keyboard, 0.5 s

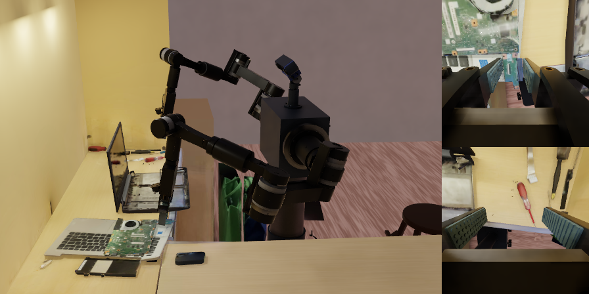R -261 698 2064, -21 98 -3, -17 -1 98, 84. L -196 794 1472, -17 99 4, 7 -3 100, 33. Base. Camera 832, 0 34 94, 100 0 0

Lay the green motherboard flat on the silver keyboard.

L> a1 f5 s2 z15
